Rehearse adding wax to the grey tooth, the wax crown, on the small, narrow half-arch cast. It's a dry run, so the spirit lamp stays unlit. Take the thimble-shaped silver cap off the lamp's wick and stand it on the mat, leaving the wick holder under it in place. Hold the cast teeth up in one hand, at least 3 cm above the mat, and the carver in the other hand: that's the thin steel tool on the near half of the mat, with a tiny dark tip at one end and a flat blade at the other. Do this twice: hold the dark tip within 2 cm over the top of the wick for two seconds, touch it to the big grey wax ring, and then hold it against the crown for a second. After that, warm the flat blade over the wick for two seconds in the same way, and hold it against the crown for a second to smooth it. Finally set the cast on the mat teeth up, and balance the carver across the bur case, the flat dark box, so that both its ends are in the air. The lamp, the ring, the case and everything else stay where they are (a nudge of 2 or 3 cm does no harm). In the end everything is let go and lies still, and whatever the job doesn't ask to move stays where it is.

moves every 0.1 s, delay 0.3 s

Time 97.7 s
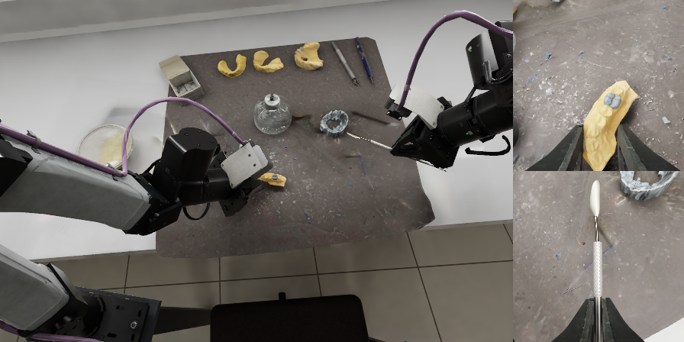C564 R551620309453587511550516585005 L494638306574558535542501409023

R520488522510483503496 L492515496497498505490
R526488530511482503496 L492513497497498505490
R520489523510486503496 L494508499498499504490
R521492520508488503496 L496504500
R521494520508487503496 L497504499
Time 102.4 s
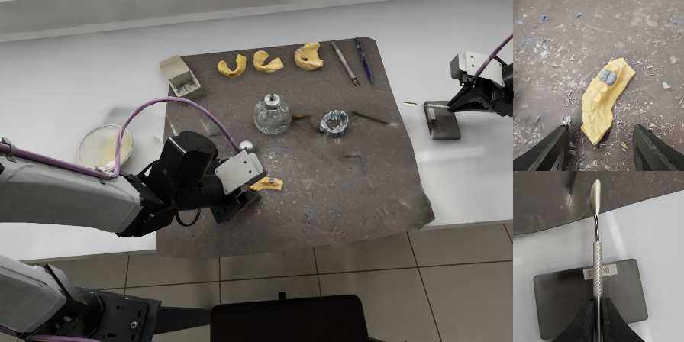C564 R588630337448585510518499598005 L487642302565569532544500410043

R501512494496501500496 L509449510509502488500
R500512493496501500496 L512448512510503486500
R500512493496501501496 L514452512510503486500
R500512493496501500496 L515456512509503486500
R500511493496501501496 L517457511510504486500
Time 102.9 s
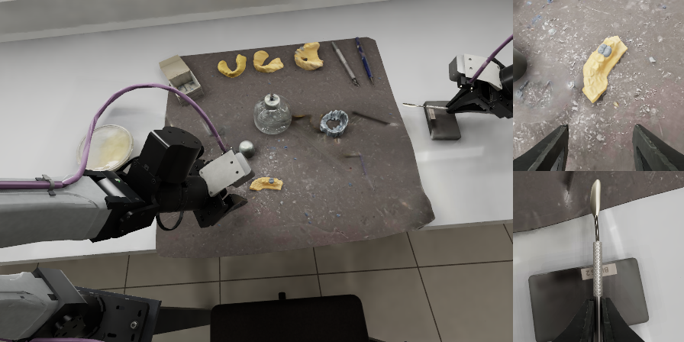C564 R588631337448585511518499598005 L481636298561573531546499411043

R500511493496501501496 L518456512510504486500
R500511493496501501496 L519455513510504485500
R500509494496500500496 L519454513510504485500
R500506496 L521454515511504484500
R500502498 L523456516512504484500
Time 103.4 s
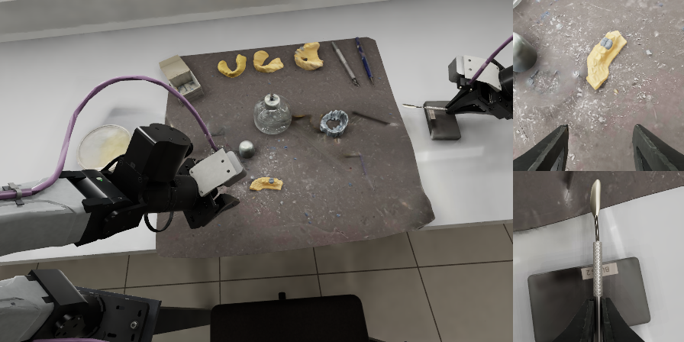C564 R588632337448585510519499598005 L478633297560574530547499412043

L525458517512504484500
R500498499 L525459518512504484500
L525459518512504484500
L525459518512504484500
L524460518512504485500
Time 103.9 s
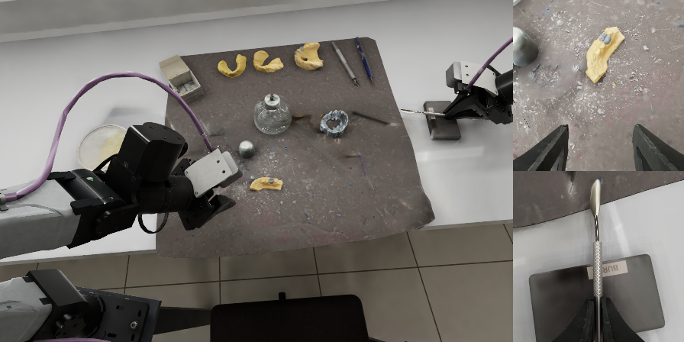C564 R588634335447585508519502598005 L477632296559575530547498412043

R500498501 L522465519511503487500
R501498502 L518472517510502489500
R501498502 L512481513508501492500
R500498502 L507489508505500495500
R500498502 L504493505503500498500
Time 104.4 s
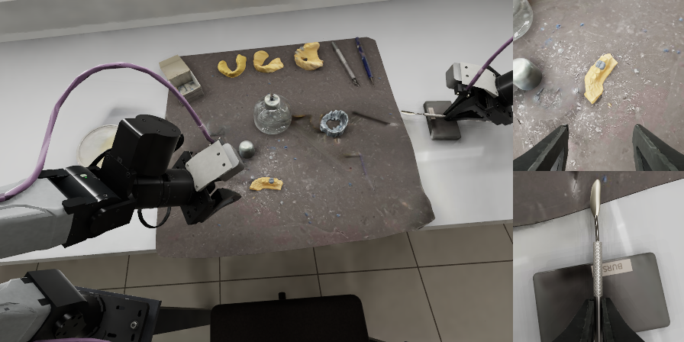C564 R588634335448585507519503598005 L481626298567568531544498410043

L502497503
R501499501 L500498502
hold
hold
hold
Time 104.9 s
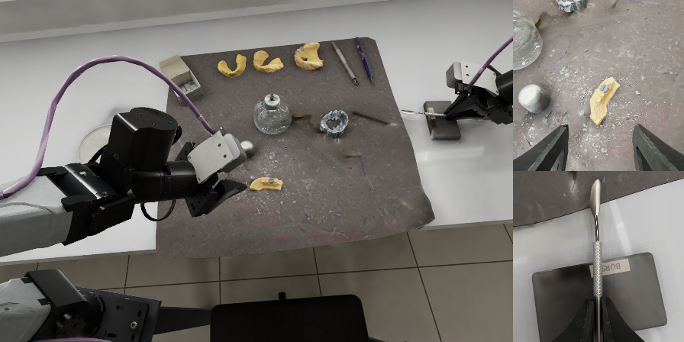C564 R588634335448585508519503598005 L483622300571562534543500410043

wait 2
L499502500
R500499500501500500522 L499502500
R500500500501500500522 L499502499
R499500500500500500517 L499502499
L499502499
L499502499
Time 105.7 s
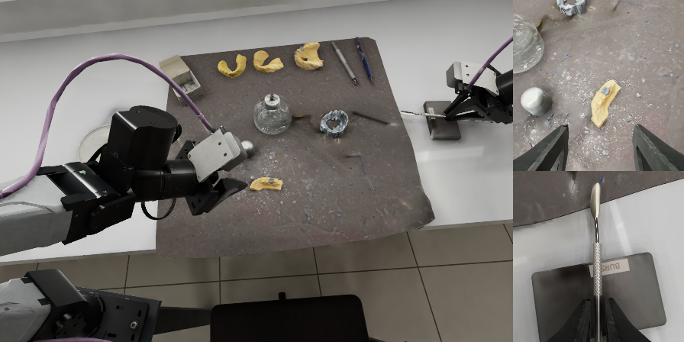C564 R588634335448585508519502598017 L484621301571562534543501410043

L499502499
R500487499
R500474499
R505456499
R509440500
R512439498
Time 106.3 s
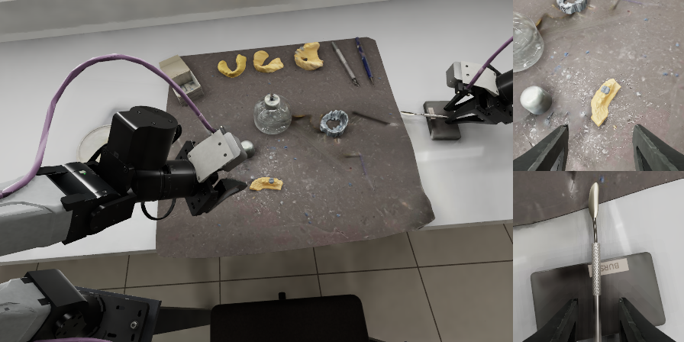C564 R588634335448585508519502598026 L483621301571562534543501410043

R512447492
R507468488497499501500
R501487487496499502500
R497502488495498502500
R498504492497498502500
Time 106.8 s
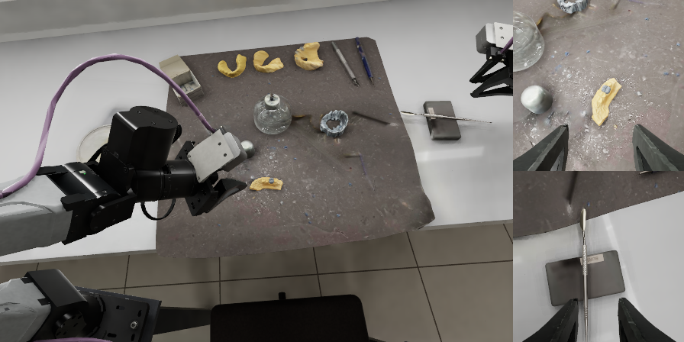C564 R592614338449585512520498598026 L483622301570562534543501410043

R499501496
R499501496
R499501498
hold
hold
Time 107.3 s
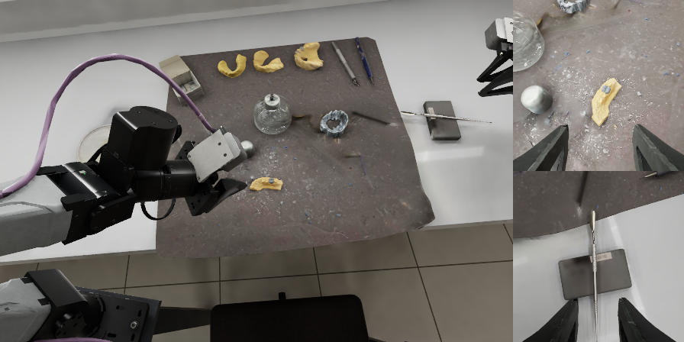C564 R592612335448585509520501598026 L483622301570562534543501410043

hold
R501501501
R501501502
R501501502
hold
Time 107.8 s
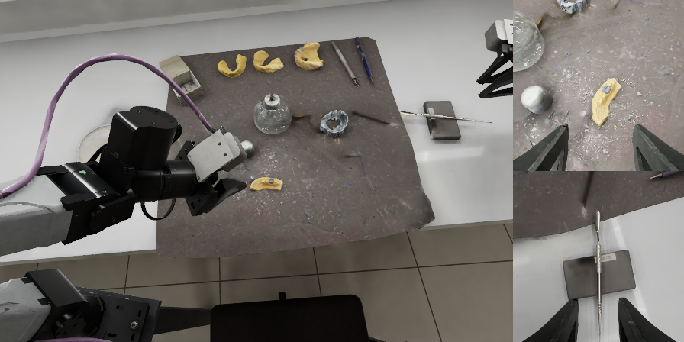C564 R592612334448585508519502598026 L483622301570562534543501410043

hold
hold
hold
hold
hold
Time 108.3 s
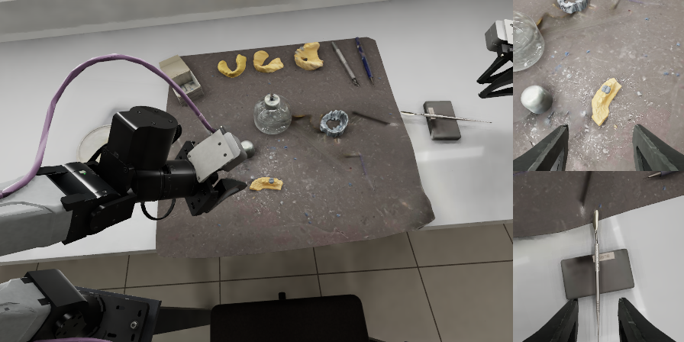C564 R592613335447585508519502598026 L483622301570562534543501410043

hold
hold
hold
hold
hold
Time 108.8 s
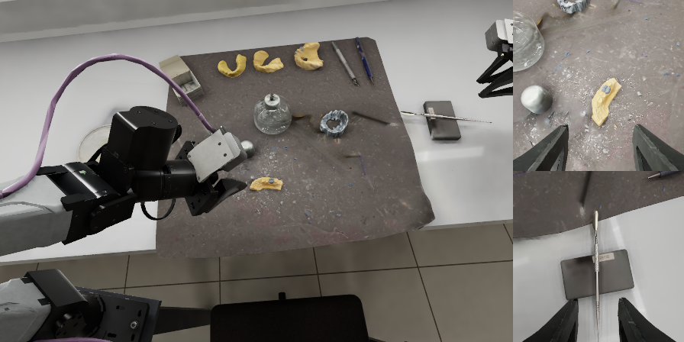C564 R592613335447585508519502598026 L483622301570562534543501410043

hold
hold
hold
hold
hold
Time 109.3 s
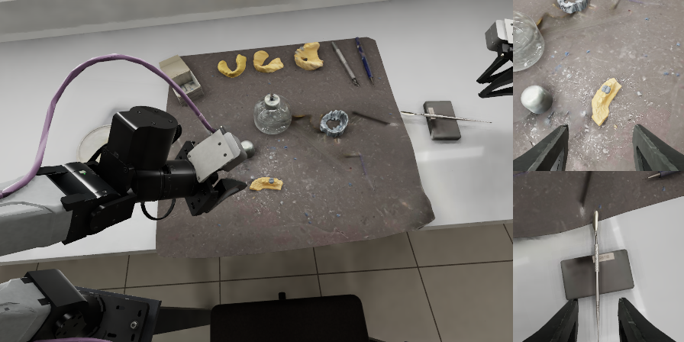C564 R592613335447585508519502598026 L483622301570562534543501410043

done
